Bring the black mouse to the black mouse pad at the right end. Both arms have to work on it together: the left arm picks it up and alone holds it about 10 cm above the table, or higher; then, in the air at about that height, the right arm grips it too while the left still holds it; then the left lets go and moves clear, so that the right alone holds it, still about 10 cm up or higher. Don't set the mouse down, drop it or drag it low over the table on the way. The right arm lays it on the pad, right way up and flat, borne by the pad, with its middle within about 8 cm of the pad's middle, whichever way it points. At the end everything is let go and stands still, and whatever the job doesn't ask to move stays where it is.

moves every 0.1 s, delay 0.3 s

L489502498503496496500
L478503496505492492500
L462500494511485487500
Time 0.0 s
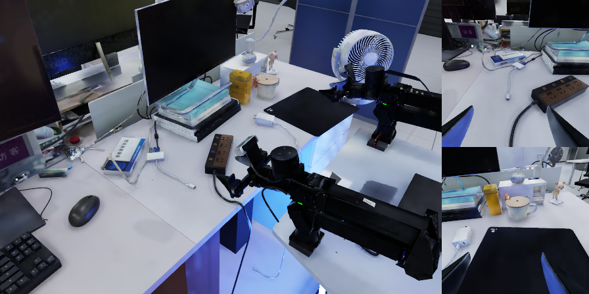C536 R604652557424523560563509577088 L512654435421521558559499581088

L450496493516481485500
L437493490520476483500
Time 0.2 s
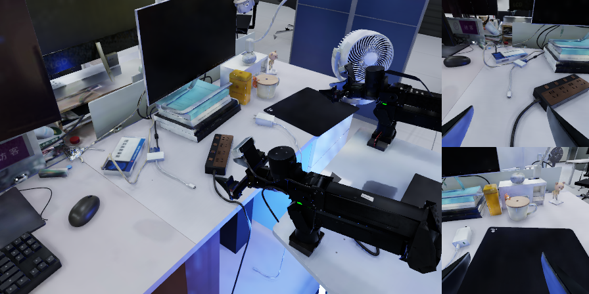C536 R604652557424523560563509577088 L509657434420527553554495584088

L431494489521473481500
L429498488521472478500
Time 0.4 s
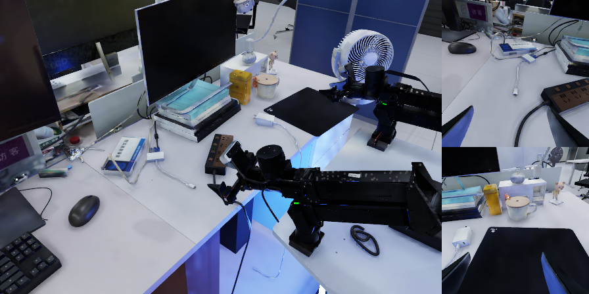C536 R604652557424523560563509577088 L501660432418535545542482589088

L430503487520472476500
L432508486520472474500
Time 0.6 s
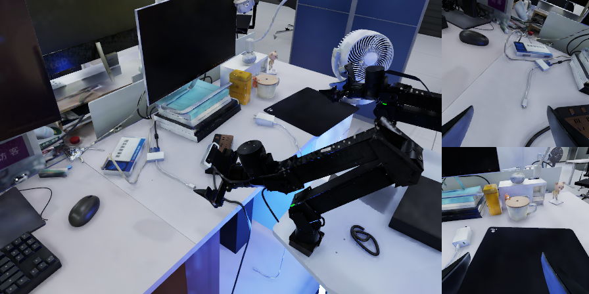C536 R604652557424523560563509577088 L488660430416542535522467592088

L435512486519472472500
L436513485519471472500
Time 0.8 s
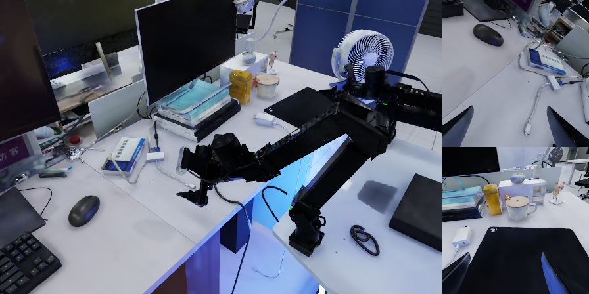C536 R604652557424523560563509577088 L473659428418550526500454589088

L438514485518471471500
L440514485518471470500
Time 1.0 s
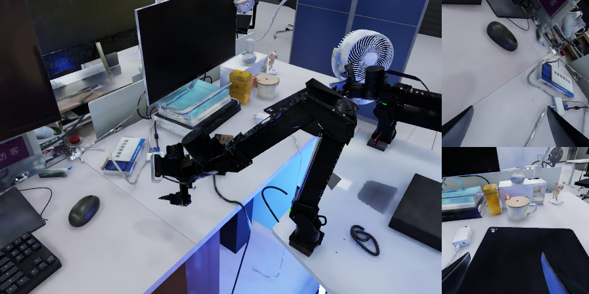C536 R604652557424523560563509577088 L460661426423561518476446580088

L442514486519472470500
L451514488517475473500
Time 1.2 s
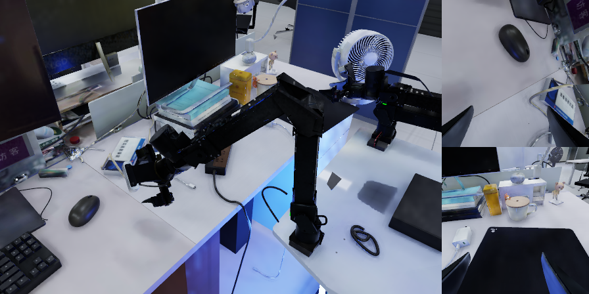C536 R604652557424523560563509577088 L446663423432572512452443567088

L460513490515477475500
L475509494511483481500
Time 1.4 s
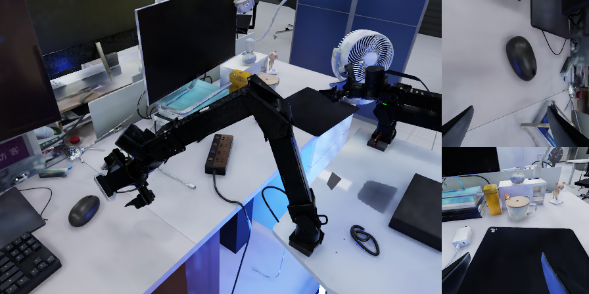C536 R604652557424523560563509577088 L432665420443581510432446550088

L487507496508488485500
L498503498505494491500
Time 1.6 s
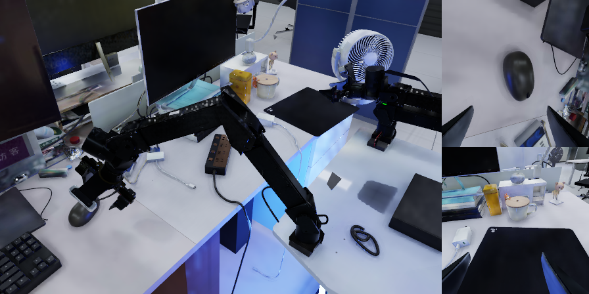C536 R604652557424523560563509577088 L421667418453588510419453534088

L504501499502498495500
L504498499
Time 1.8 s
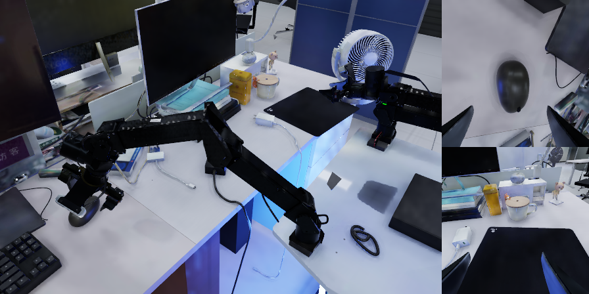C536 R604652557424523560563509577088 L416668417460591511413458525088

L502497499
L502498499
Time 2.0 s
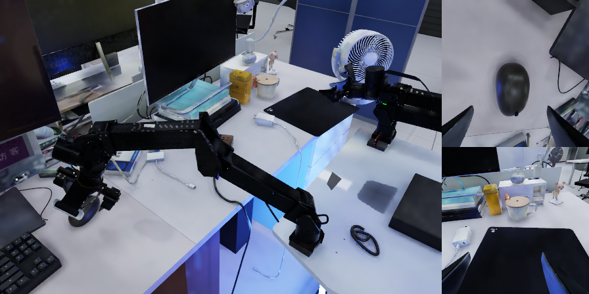C536 R604652557424523560563509577088 L417669417463592512411461523088

L502498500
L502497500
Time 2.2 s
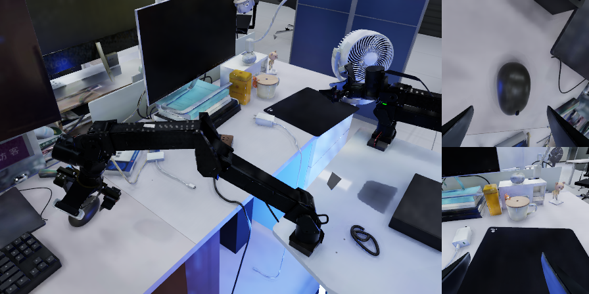C536 R604652557424523560563509577088 L417669417463592512411461523088

L501497500
L500498499
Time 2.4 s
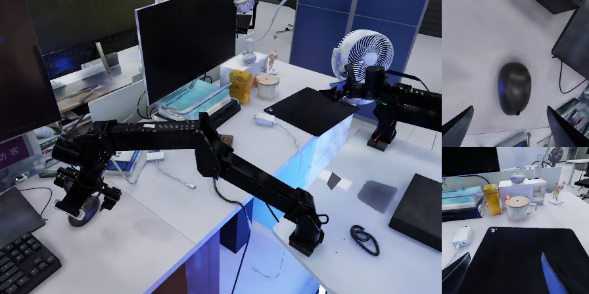C536 R604652557424523560563509577088 L417669417463592512410462523088

L500498499
L500498500
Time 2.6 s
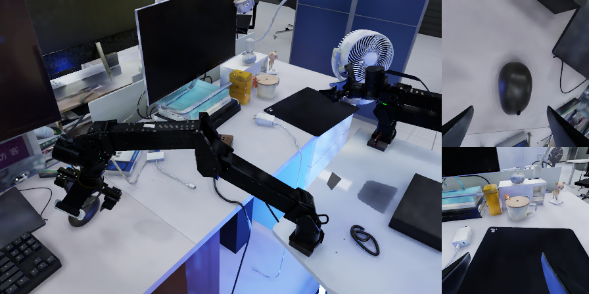C536 R604652557424523560563509577088 L417669417464592512410462523088

L500498500
L500498501
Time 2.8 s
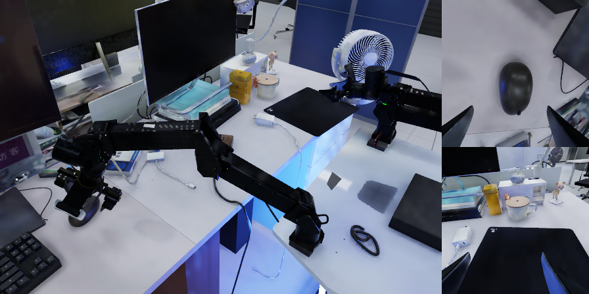C536 R604652557424523560563509577088 L418669417464592512410462522088

hold
hold
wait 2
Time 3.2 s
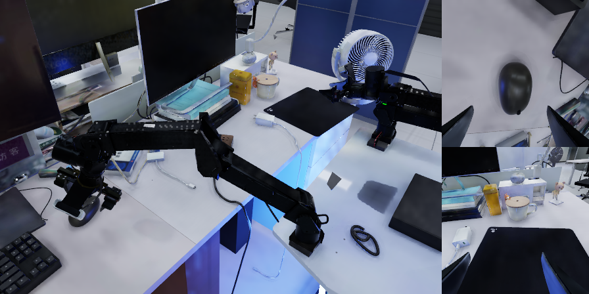C536 R604652557424523560563509577088 L417669417464592512410462522088

L496505501499500500488
L493511501499499501488
L490523502497499500493
L487533502496499500500
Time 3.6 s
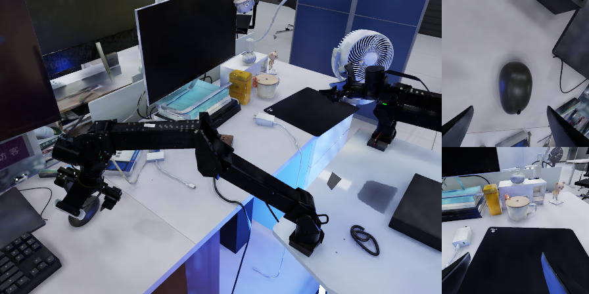C536 R604652557424523560563509577088 L417668417463592512411461523083

L487531502496499500500
L488524501497498501500
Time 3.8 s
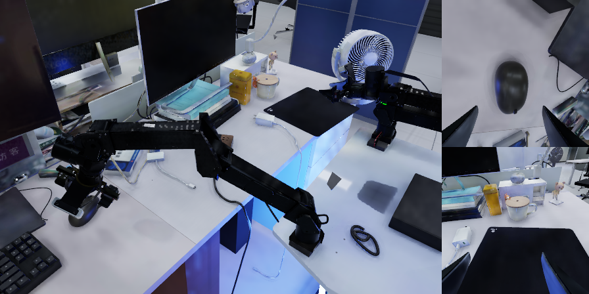C536 R604652557424523560563509577088 L415671418462592511411460523076

L491515499497498501500
L494512498
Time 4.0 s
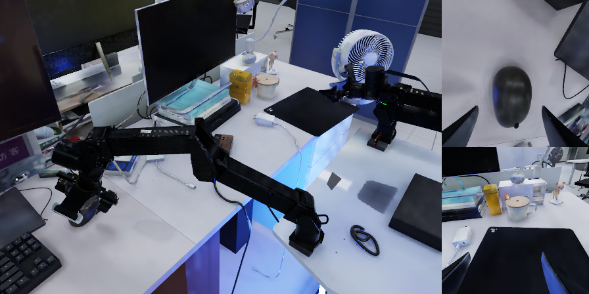C536 R604652557424523560563509577088 L413677419463592509411462524076

L497508499
L499507499
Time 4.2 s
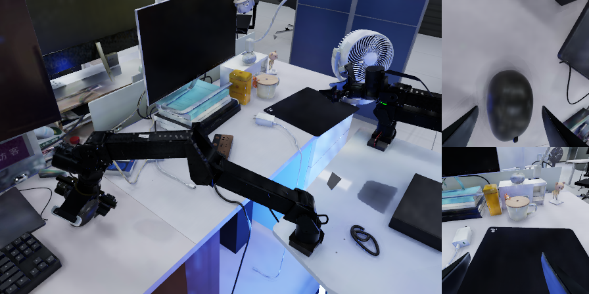C536 R604652557424523560563509577088 L412679419461592508411461524076

L501506498499499499460
L501506498499499498460
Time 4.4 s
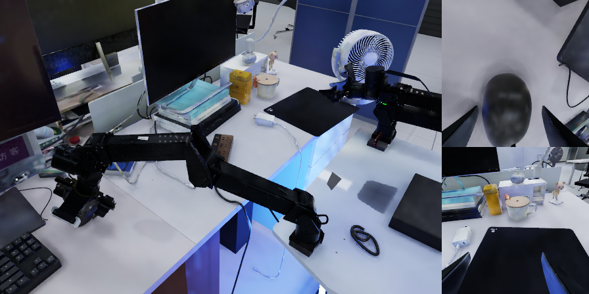C536 R604652557424523560563509577088 L411680419461592507411460524076

L500505498499499499460
L501505498499500499460
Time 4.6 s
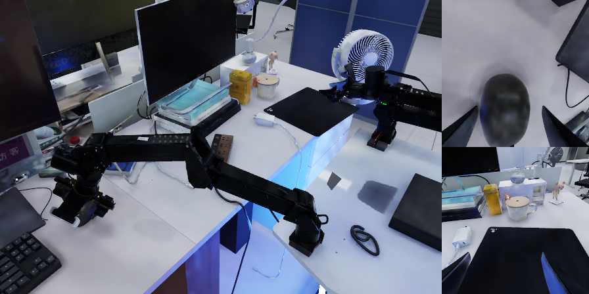C536 R604652557424523560563509577088 L411680419461592507411461524062

L501504499500500499460
L501503499500500499460
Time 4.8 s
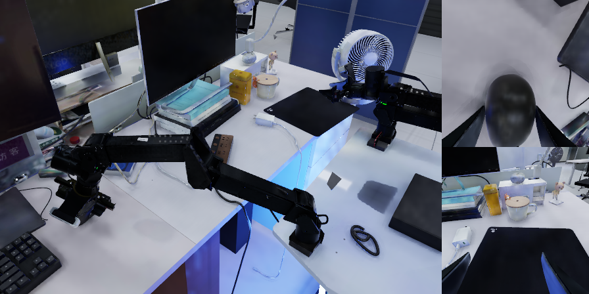C536 R604652557424523560563509577088 L411681419461592507411461524060

L501503499
L501503499
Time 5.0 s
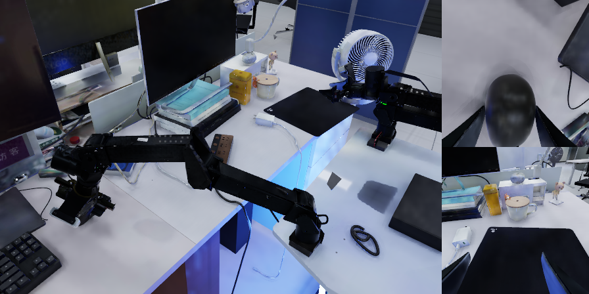C536 R604652557424523560563509577088 L411681419461592507411461524060

L501503499
L501503499
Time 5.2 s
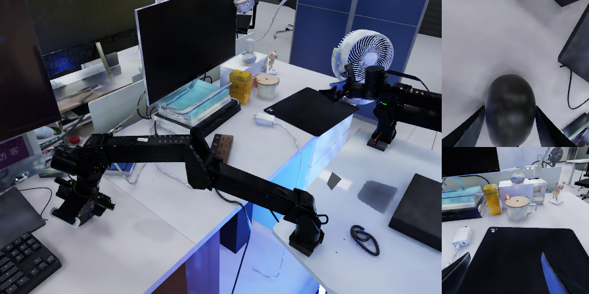C536 R604652557424523560563509577088 L411681419461592507411461524060

L501502499
L501502499
L501502499
L501502499
L501502499
hold
L504492502
L508483505
L516465509
L520448514
L523433521500500504490
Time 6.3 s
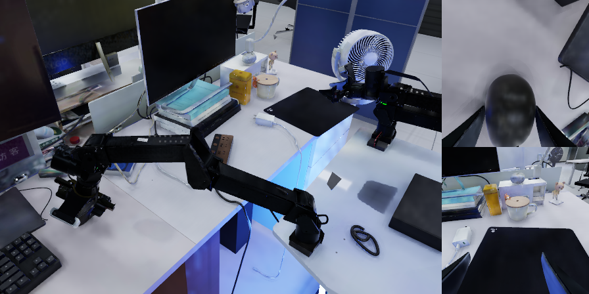C536 R604652557424523560563509577088 L412680419463593507411462524060

L527429525500500505490
L537440530501503504490
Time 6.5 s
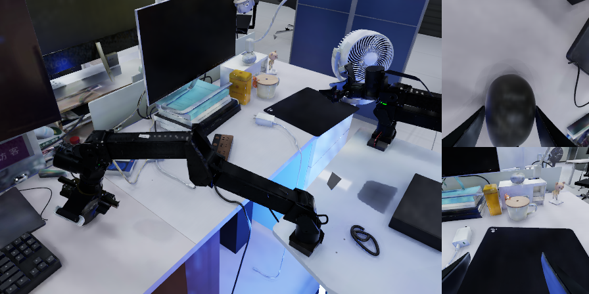C536 R604652557424523560563509577088 L416675420466594506409466524060

L545450533501506503490
R496499496500497499500 L550465537501509504490
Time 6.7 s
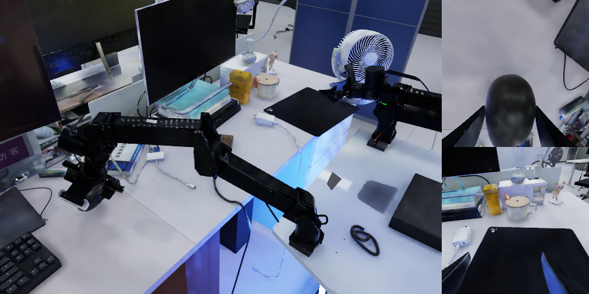C536 R604652557424523560563509577088 L421663425465593505410464525060

R492497493500494499500 L550474540501511505490
R484493488501490498500 L550481541502512506490
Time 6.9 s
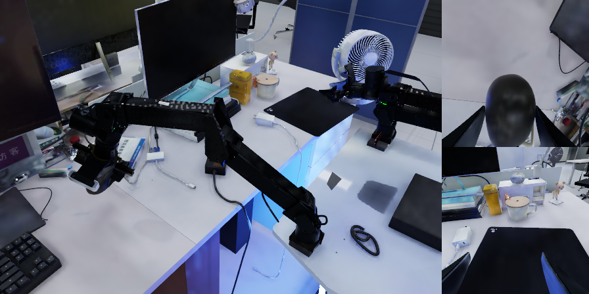C536 R604652557424523560563509577088 L431655431467594507410466528060

R479488484502486498500 L550485541502512506490
R475485480503483498500 L551486541502512505490
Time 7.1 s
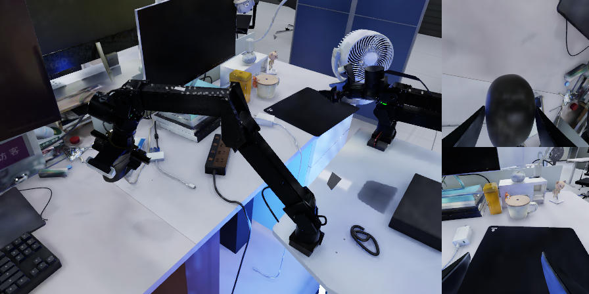C536 R603653556423526558562509578088 L442652437468594509412467535060

R473484478503482498500 L550486540503511505490
R471484477502481498500 L551487540503511505490
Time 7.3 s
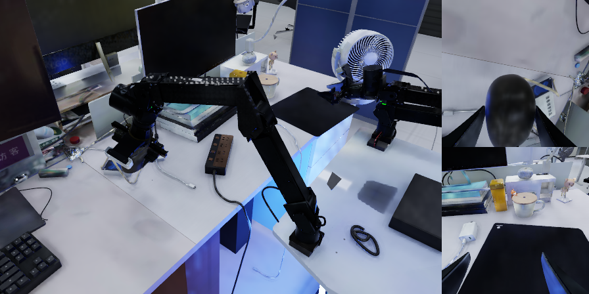C536 R599652553419528551555507583088 L453652445468594512416466542060

R472484478502481498500 L552487540503511505490
R472485477503480498500 L552488541503511505490
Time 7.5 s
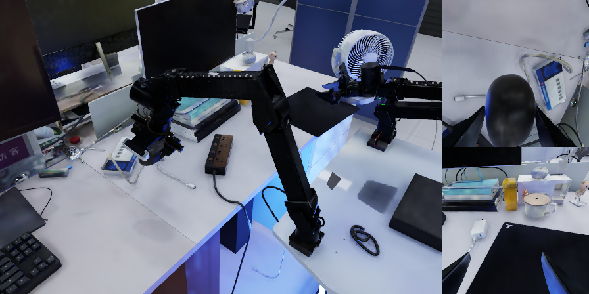C536 R595651549414530541545505589088 L464651452469594515420466549060

R472485476503480498500 L552489540503511504490
R471485476502480497500 L552489540503510503490
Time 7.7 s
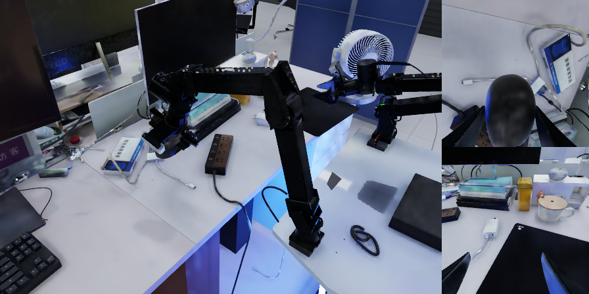C536 R590649545411533531534504594088 L475650460469594517424465555060

R472485476502480497500 L553489540503510503490
R472486476502480498500 L554490539503510503490
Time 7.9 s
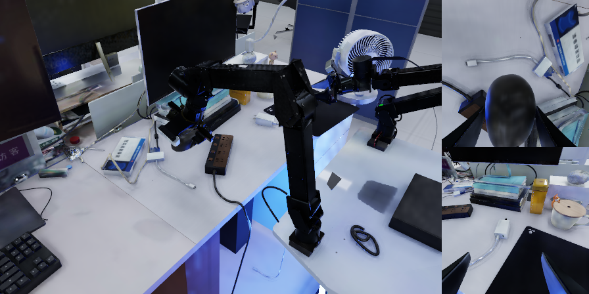C536 R585647540408535520522503598088 L485650467471593520429465561060

R473487476502480498500 L555491539503510503490
R473486476502480497500 L555491538503510502490
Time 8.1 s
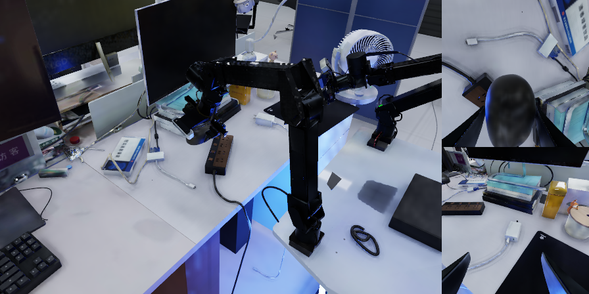C536 R579646535408538508510502600088 L496649475472593522434464567060

R473486476502480497500 L555491538503510502490
R474489475501480496500 L555491539503510502490
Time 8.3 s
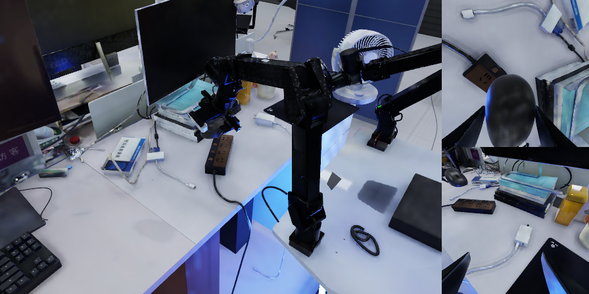C536 R574644531409541497497501600088 L507649482473593525440464572060

R475491474501480496500 L555492539503510502490
R479491477501482496500 L548492535502509501490
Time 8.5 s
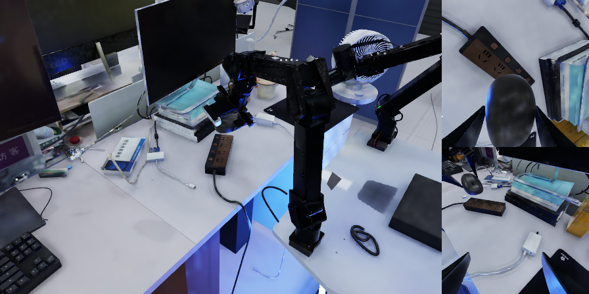C536 R569641527411543486485501599088 L518649489475593527446464576060

R482492480501484497500 L542492531502508501490
R487494485501488498500 L529492522503505502490
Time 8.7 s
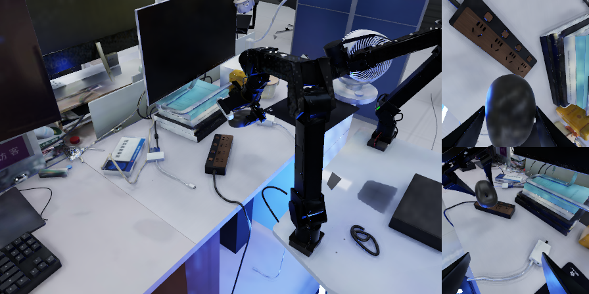C536 R564640522414545476473501596088 L529649496477593529453463580060

R492496488500491498500 L521492515503503502490
R496497493500495499500 L509492509503501501490
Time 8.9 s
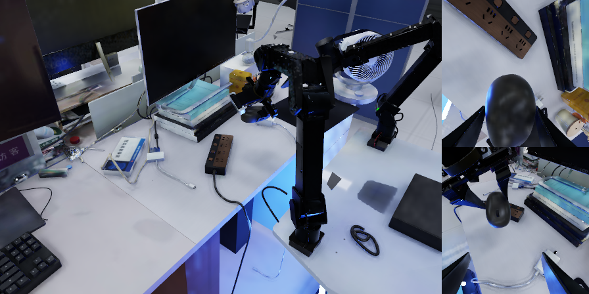C536 R560638519418548468464501593088 L537649502479593530458464583060

R499498496500497500500 L502492506
R500498497 L500492504
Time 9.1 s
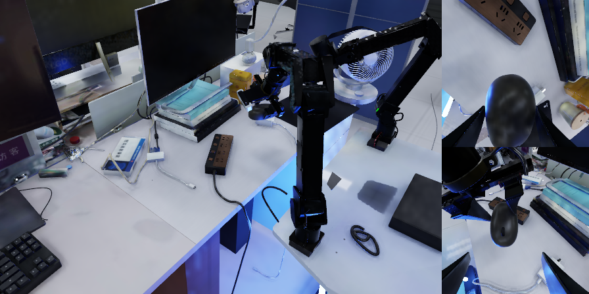C536 R558638517421549464459501591088 L542649505480593531460463584060

R500497497 L500492504503499501490
R500497498 L500492503503499501490
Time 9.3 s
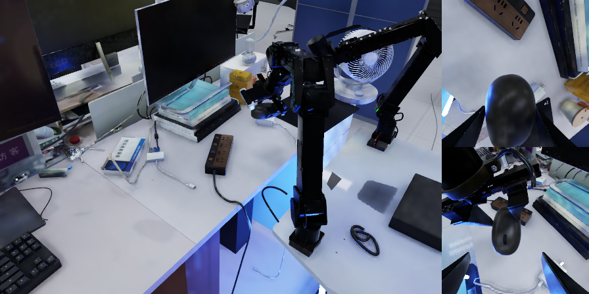C536 R558638516421549463458501591088 L542649505480593531461463584060

R500497498 L500492503
R500498498 L500493503
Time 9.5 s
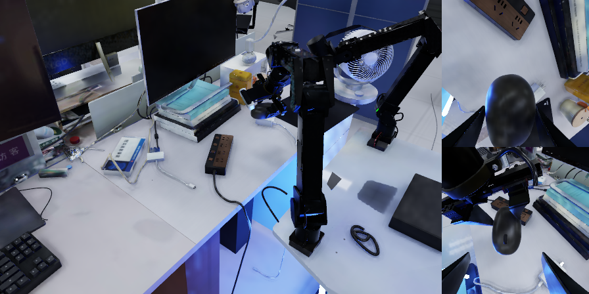C536 R558638516421549463458501591088 L542649505480593531460463584060

L500494503
L500496502
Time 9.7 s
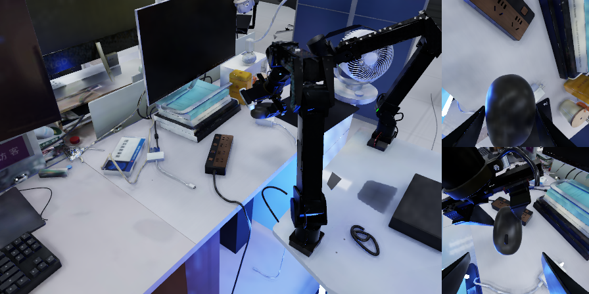C536 R557638516422549462457501590088 L542648506479593531460463584060

L500497501
hold
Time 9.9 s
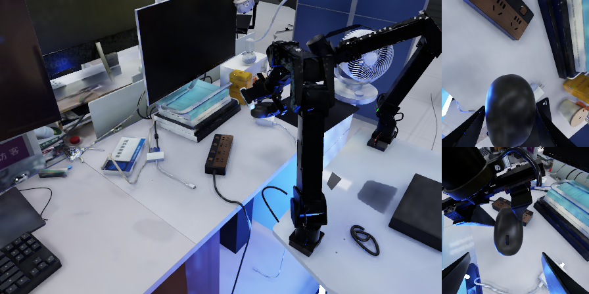C536 R558638516422549462457501590088 L542648506479592532460462584060

hold
hold
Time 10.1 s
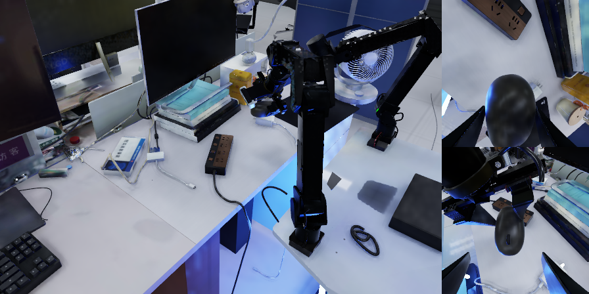C536 R558638516422549462457501590088 L542647506478592533460461583060

hold
R497503499
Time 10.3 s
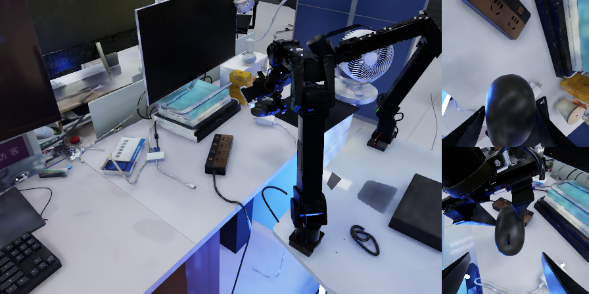C536 R558637515422549462457501590088 L542647506478592533460461583060

R493506497
R487511495
R483514495500500501500
R481516496
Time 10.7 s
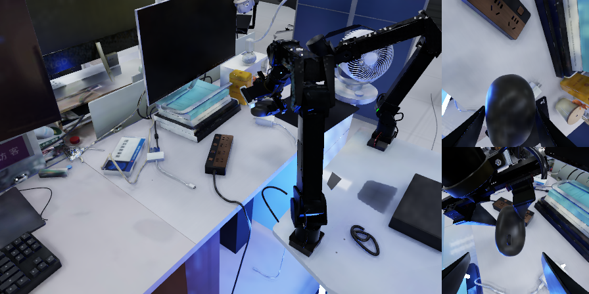C536 R557638514422549461455501590088 L542647506478592533460461583060

R482516496
R484513496501501500500
